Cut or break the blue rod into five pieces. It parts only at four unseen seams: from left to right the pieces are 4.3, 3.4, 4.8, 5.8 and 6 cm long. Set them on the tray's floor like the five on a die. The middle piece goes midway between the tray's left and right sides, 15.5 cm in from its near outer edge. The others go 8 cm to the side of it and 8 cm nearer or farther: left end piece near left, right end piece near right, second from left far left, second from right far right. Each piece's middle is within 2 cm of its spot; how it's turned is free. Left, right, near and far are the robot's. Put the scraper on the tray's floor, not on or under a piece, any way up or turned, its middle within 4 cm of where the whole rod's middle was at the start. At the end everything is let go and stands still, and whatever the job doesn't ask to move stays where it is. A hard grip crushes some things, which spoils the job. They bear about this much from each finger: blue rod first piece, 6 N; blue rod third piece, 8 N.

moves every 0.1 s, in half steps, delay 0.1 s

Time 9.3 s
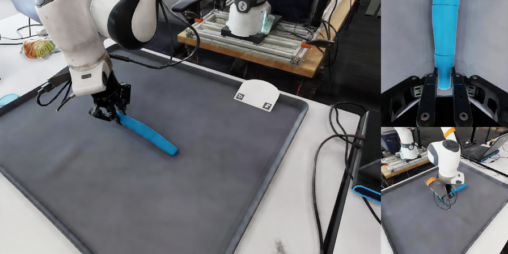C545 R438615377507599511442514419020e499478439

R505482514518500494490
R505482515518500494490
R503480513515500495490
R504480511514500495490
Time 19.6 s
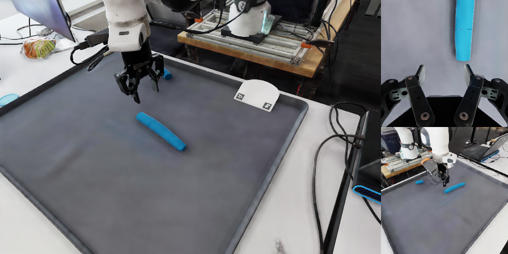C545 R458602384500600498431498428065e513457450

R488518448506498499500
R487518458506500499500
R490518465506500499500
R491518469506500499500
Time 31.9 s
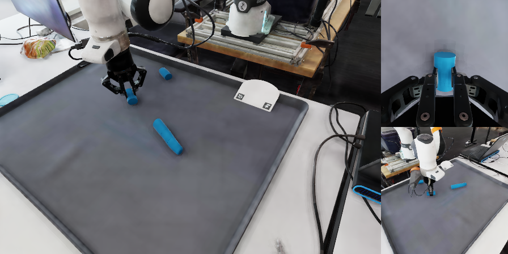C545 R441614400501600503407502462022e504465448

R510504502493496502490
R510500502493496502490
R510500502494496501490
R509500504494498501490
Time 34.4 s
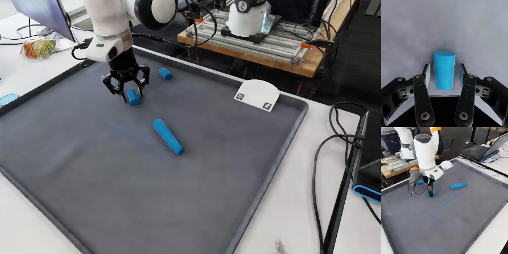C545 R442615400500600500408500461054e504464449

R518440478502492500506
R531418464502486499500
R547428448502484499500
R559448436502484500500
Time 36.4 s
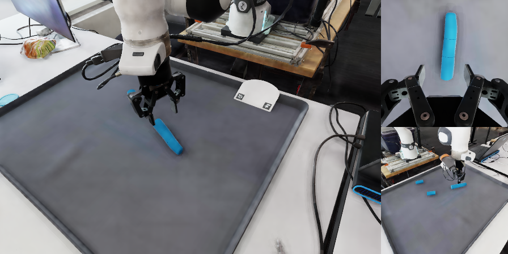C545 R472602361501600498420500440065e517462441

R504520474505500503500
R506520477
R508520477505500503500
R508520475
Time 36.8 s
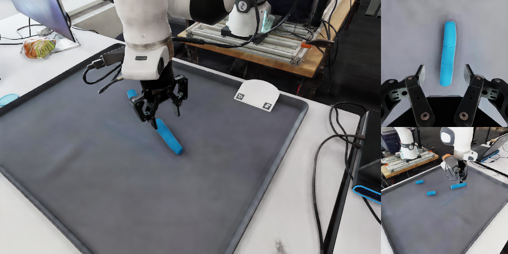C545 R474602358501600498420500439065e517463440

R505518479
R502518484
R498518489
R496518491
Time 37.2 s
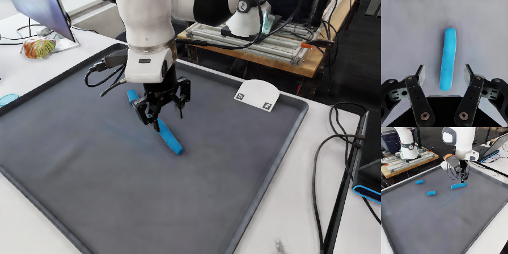C545 R475602356501600499421500439065e517464439

R496518493
R496518493
R498516493
R498512493
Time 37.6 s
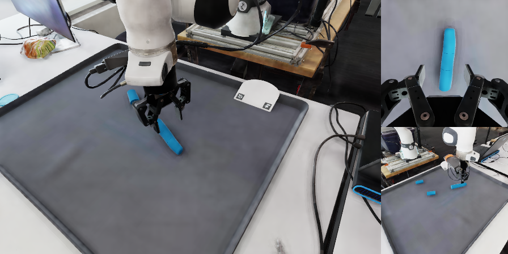C545 R475603356500600500420500439065e517464438

R497506495
R496500499
R495496503
R497496503
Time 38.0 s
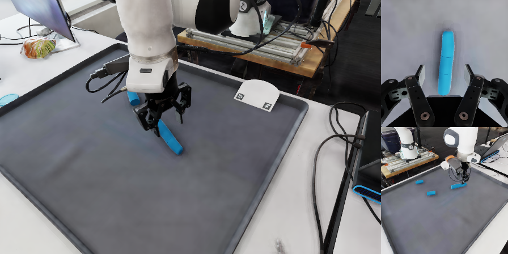C545 R475605355500600501420500440065e517466437

R499496504
R501496502
R503496503
R503496503
R501496502
R501496504
R501496504
R501496504
R501496502
R501498502
R501498502
R503498505
R503500505
R503500505
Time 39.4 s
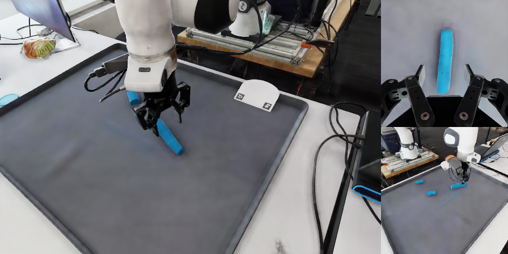C545 R475604355500600501420500440065e517466437

R501500502
R501500502
hold
hold
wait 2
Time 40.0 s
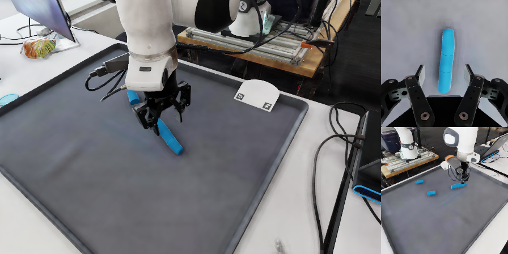C545 R475604356500600501420501440065e517466437

hold
R498508500
R498516500498502500500
R498530500498508500500
R496540499498512500500
R493546496498514500500
R492548492496514501500
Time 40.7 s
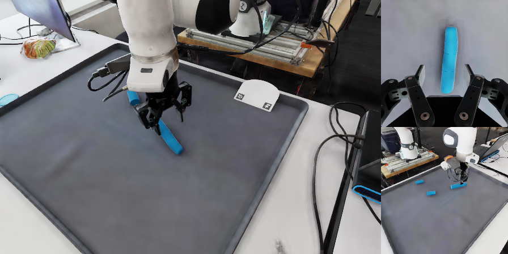C545 R475606357500600502419501441065e517466437

R493546488496512501500
R493542486496512501500
R493540486496512499500
R494532484496510499500
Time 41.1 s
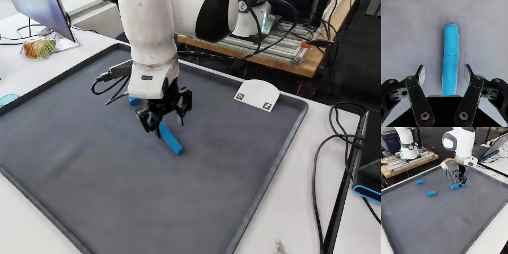C545 R475610358500600502417501444065e516468436

R494530482496508501500
R493530480496506501500
R493528480496506501500
R494528480496506501500
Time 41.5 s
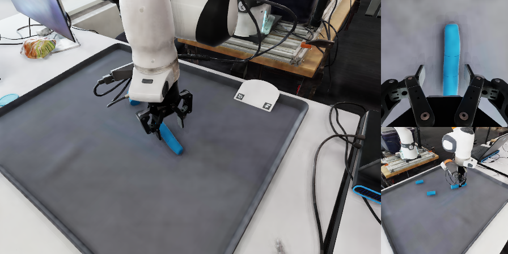C545 R475612359500600502416501445065e516469435

R493524480496506501500
R493520480496506501500
R493518480496506499500
R493518480496506499500
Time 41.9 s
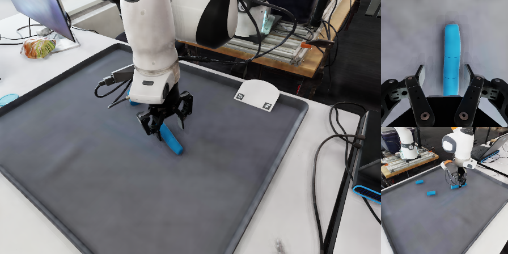C545 R475613358500600502416501446065e515469434

R494518482
R494514484
R496508489
R498502493
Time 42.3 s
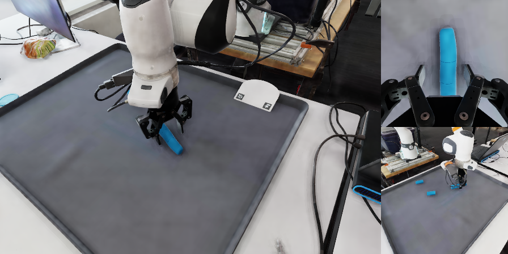C545 R474615357500600501415501448065e515471433

hold
R502496500
R501496502
R503496505
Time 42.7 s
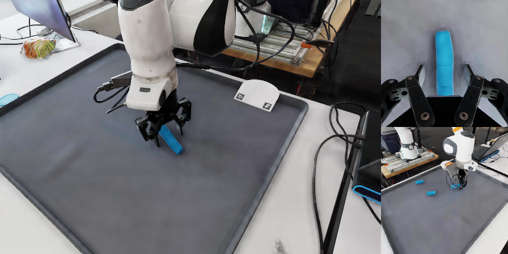C545 R474616356500600500415500448065e514472433

R503496505
R503496505
R503496505
R503496505
R503496505
R503496505
R503496505
R503496505
R503496505
R503496505
R503498505
R503498505
R503498505
R501498502
R501500502
hold
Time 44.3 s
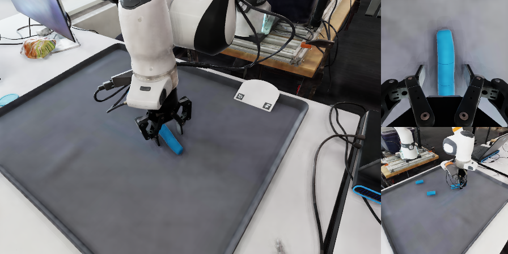C545 R474615356501600500415501448065e515472433

hold
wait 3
R500500498500500500460
R500500498500500500460
R500500498500500500460
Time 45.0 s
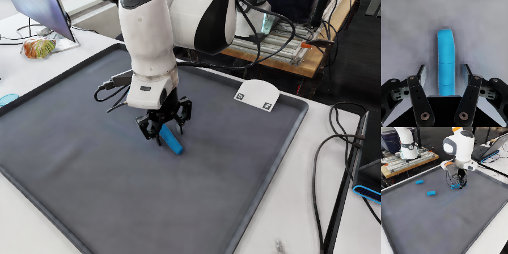C545 R474615356501600500415501448056e515472433

R500500498500500500460
R500500498500500500460
R498500500500500500468
R500500500500500500478
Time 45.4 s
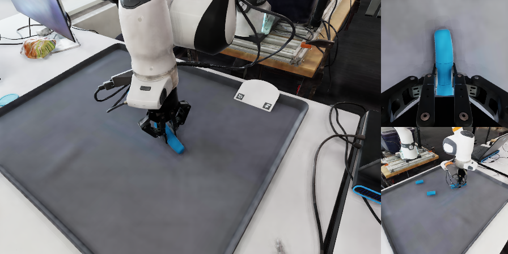C545 R474615356501600500415501448021e515471433

R498500500500500500483
R498500500500500500483
R498500500500500500483
R498500500
R498500500
R498500500
R498500500
R500488502504498499490
R501476504509498496490
R504444511520496493490
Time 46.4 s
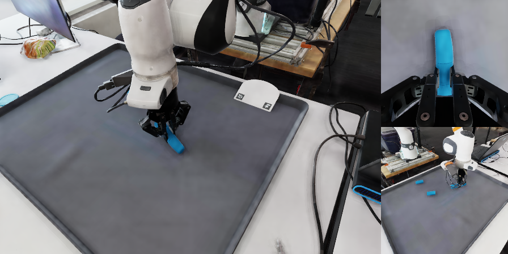C545 R475615357501600502415502448018e515471433

R501416515529496489490
R502406527536494486490
R503408540541492485490
R506440559541492485490
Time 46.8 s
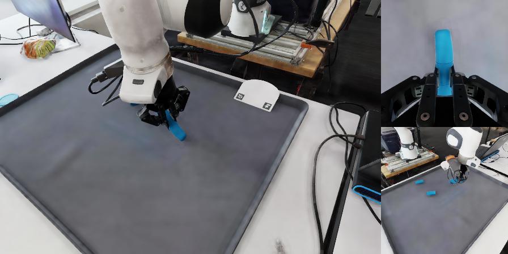C545 R477604361509598517416517449018e516469435

R509470574541492485490
R505494565531492489490
R502506570529492489490
R503510575529492489490
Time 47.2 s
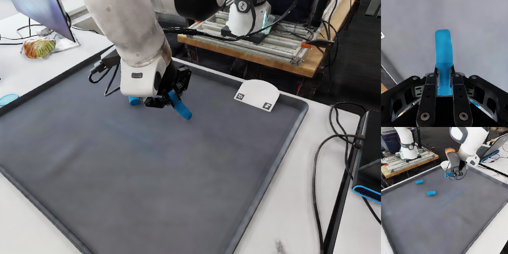C545 R481597372517592536419534452018e516468436

R499510566527492490490
R500512570529492489490
R502512577532492487490
R501512566528492488490
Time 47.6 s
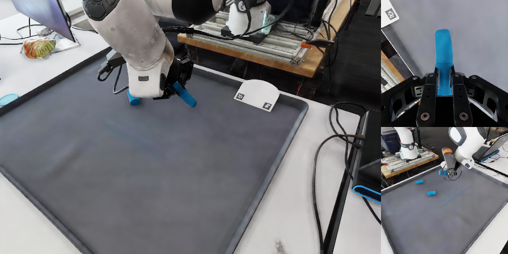C545 R484596384522584550423546457018e515468435

R500512568529492489490
R501512574532492487490
R499512566528492488490
R500514570530492487490
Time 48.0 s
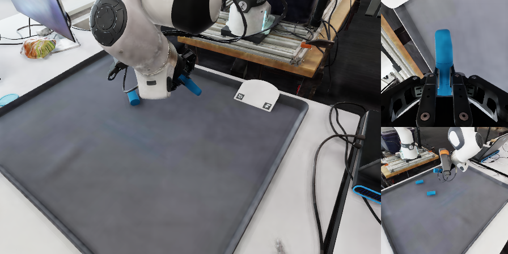C545 R487596396527573563427558463018e514470434

R502516577532492485490
R499514564528494488490
R498528559529494489490
R497538555532492487490
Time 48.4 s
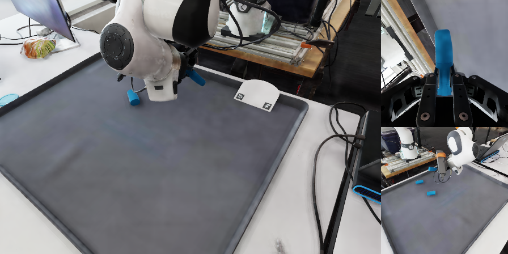C545 R490596408530560574433568472018e513474432

R492550541528492488490
R488560524523494491490
R484560506514494495490
R480554497507496498490
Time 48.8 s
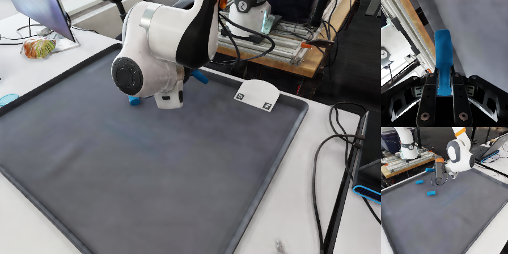C545 R492601415532548581437575480018e511480429

R479540493
R480528491
R479524493504500507490
R479524495507504514490
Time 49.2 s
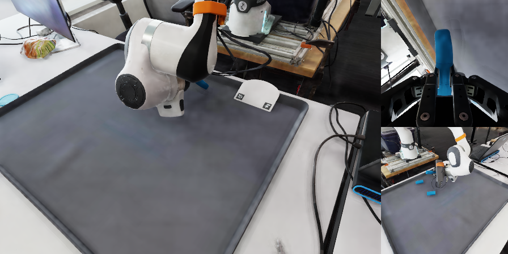C545 R492606415533547582438576482018e510485426

R478528497509508523490
R482532498512512528490
R484536496513514532490
R485538494514516534490
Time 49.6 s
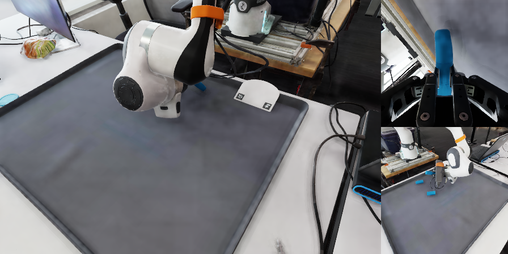C545 R490607416533546582431572487018e509486426

R487536493510512527490
R481534495508510525490
R474536498507508524490
R473536500506506520490
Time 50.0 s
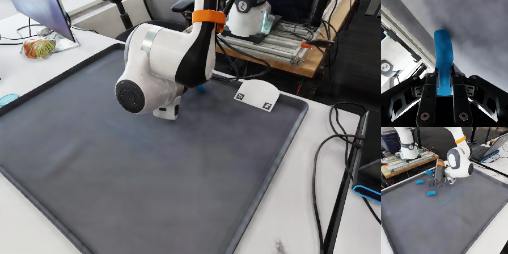C545 R491608416533545583424565495018e510487425

R469538501504506519490
R464538504504506519490
R464538504502504517490
R467538502503502515490
